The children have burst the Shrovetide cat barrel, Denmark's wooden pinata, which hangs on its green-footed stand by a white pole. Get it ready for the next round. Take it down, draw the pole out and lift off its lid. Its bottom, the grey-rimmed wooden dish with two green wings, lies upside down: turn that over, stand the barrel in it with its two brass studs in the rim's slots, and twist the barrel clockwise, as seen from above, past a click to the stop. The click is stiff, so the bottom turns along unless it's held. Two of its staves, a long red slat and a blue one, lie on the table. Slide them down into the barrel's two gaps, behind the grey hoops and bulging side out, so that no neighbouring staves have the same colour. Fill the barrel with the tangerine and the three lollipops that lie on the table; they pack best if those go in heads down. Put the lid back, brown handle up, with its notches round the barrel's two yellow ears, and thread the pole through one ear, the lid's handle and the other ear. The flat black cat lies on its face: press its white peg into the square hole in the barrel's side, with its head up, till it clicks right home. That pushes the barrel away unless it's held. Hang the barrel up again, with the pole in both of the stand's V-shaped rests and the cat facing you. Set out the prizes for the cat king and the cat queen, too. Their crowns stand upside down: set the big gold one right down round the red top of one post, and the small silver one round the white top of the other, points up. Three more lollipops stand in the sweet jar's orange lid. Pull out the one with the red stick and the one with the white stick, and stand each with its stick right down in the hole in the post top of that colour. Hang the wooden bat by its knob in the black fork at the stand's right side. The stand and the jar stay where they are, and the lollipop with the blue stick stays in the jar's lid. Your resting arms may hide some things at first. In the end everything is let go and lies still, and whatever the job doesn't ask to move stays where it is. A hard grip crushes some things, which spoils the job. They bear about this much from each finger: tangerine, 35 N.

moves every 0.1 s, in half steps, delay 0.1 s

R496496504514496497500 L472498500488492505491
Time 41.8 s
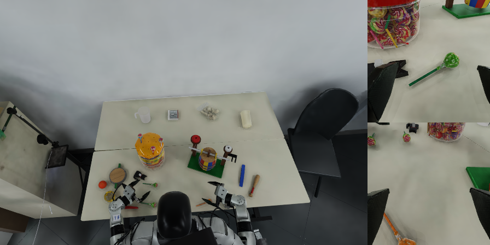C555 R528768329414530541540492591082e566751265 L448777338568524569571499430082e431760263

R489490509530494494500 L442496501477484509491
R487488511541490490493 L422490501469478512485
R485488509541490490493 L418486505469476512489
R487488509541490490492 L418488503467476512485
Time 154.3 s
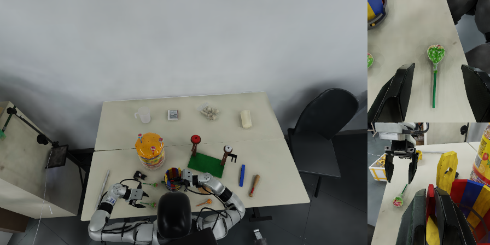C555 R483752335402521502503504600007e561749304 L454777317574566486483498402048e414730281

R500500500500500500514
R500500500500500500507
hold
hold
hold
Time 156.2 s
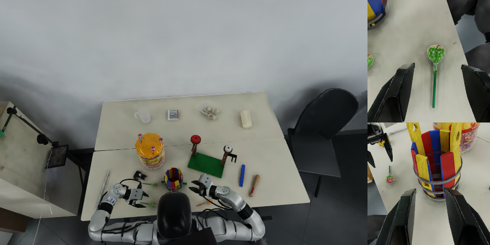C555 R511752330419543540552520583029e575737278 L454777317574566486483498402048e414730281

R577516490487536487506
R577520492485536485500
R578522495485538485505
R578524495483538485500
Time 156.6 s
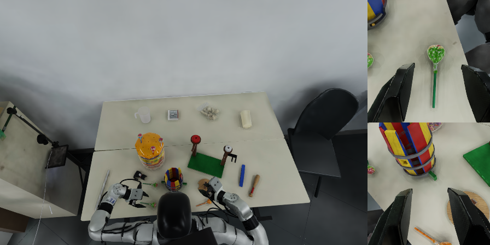C555 R525756329434553553571522567036e575735267 L454777317574566486483498402048e414730281

R578526499483538485500e496476466
R578526501481538487500
R580526507481540487500
R580526511481540487500
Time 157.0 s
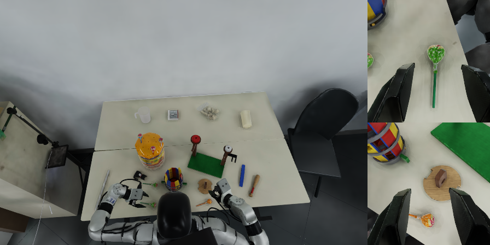C555 R539760330453564561586519547037e574732262 L454777317574566486483498402048e414730281

R581528513481540489500
R582532511481540489500
R582532511479542489500
R580534511477542489500
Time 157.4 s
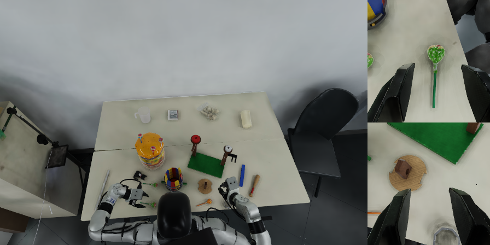C555 R553765333474573563596515523037e575729263 L454777317574566486483498402048e414730281

R580534511479542489500
R582534511479542489500
R576530508481540489500
R566524508484534491500
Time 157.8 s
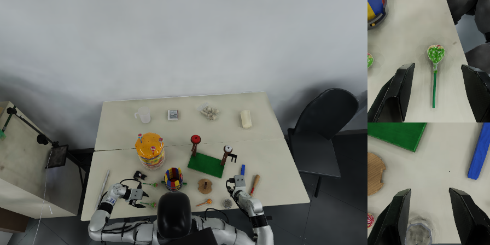C555 R566770335495582557600508498037e576725267 L454777317574566486483498402048e414730281

R554522505486528493500
R534514502490518497500
R528512502492516498500
R526510502494514498500
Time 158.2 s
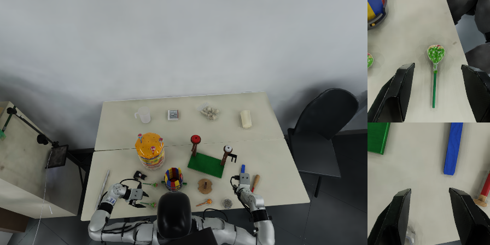C555 R573773336504585553599504486037e577723271 L454777317574566486483498402048e414730281

R528508504494514496500
R524508501494512498500e501508512
R522508501494512498500e501512510
R520510497492510498500
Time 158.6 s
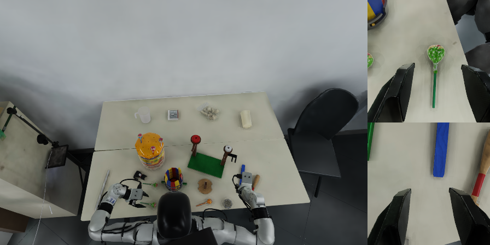C555 R577774338509585551598502479037e577723273 L454777317574566486483498402048e414730281

R520512493490510497500
R520508497494510498500
R512506497496508500500
R508506492494504500500
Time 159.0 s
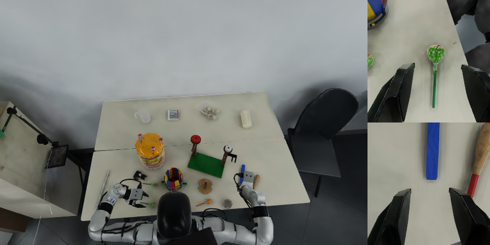C555 R580775337513587548597500474037e577726275 L454777317574566486483498402048e414730281

R504502494
R504502494
hold
hold
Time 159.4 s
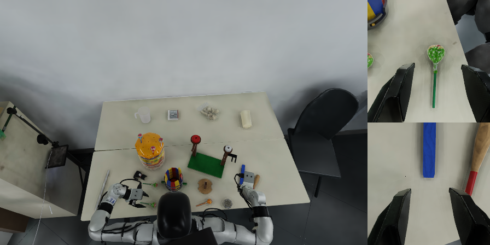C555 R580776337513587547596499474037e577726275 L454777317574566486483498402048e414730281

hold
hold
hold
hold
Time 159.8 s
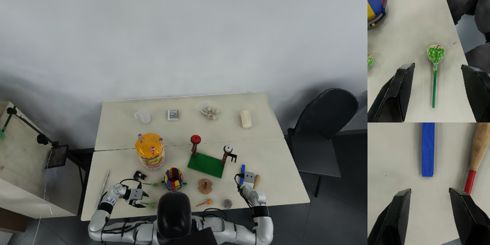C555 R580776337514588546596499473037e577726275 L454777317574566486483498402048e414730281

hold
R501518512
R503536520502502498500
R507536518
R509538511498504498500
R507536510e495540516
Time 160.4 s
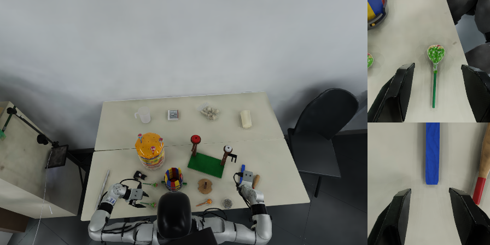C555 R580780340513587547596500473037e577729278 L454777317574566486483498402048e414730281

R507534512e493546516
R510530505
R510520499496500494500
R506518502
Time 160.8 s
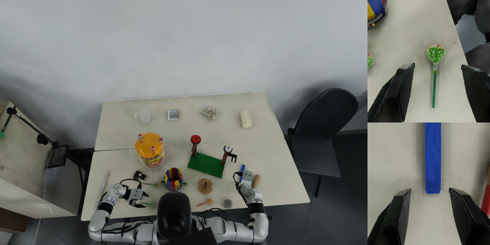C555 R581785342513588547596501471037e576734280 L454777317574566486483498402048e414730281

R504516506
R503514510e493524512
R504516508e491526512
R504514506
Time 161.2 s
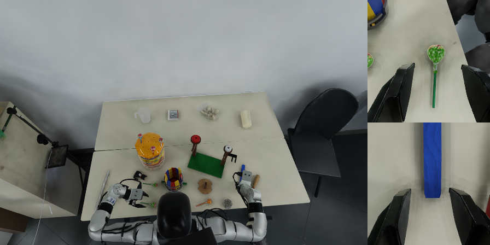C555 R580788343512588547596502471037e575736281 L454777317574566486483498402048e414730281

R508506506
R502504504
hold
hold
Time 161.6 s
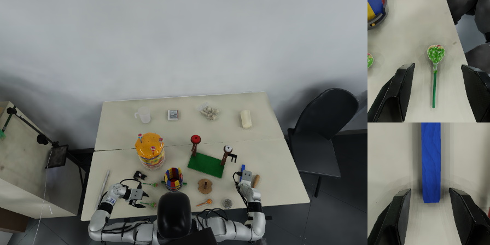C555 R581789344514588546596501471037e575738282 L454777317574566486483498402048e414730281

hold
R498502500500500498463
R500500500500500498463
R498500502500498498477
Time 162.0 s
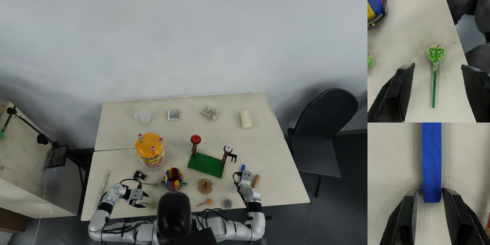C555 R581789344514588546596500471017e575738282 L454777317574566486483498402048e414730281

R498498502500498498484
R500498502500500498484
R500498500500500500484
R500472500 L508510498
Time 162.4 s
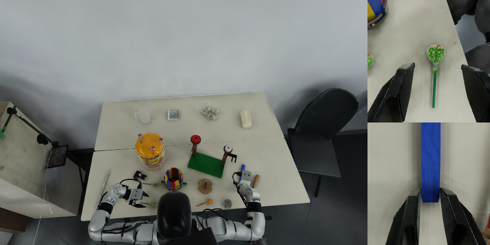C555 R581789344515587546596499471017e575738282 L454777317574566486483498402048e414730281

R500450500 L514520497
R498440500504500502490 L516526497
R494450500 L516524497
R494466500e500504502 L512516499
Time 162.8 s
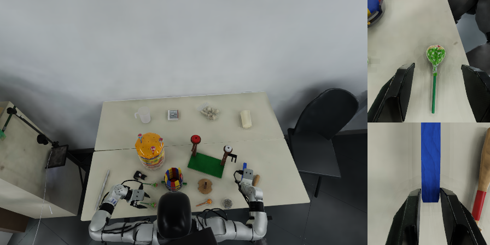C555 R582781343516587547596498471017e576735282 L455780316573566486483498402048e415732281

R492470504506498500490e496514498 L512514497
R494472502510498497490 L514514497
R498474500510498495490 L516516497
R494476502510498497490 L514514497
